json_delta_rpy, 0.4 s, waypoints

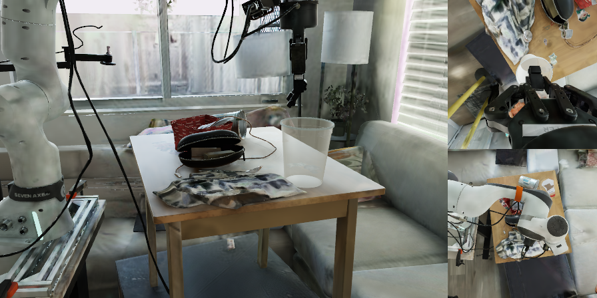R 613 -153 218, 6 0 -100, 27 96 2, 32. Camera 389 -972 327, 8 95 -29, 100 -8 0

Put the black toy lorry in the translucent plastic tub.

{"arm": {"position": {"x": 22.3, "y": 2.2, "z": -6.0}, "rotation": {"roll": -1.1, "pitch": -0.5, "yaw": 1.0}, "grip": 0.00}}
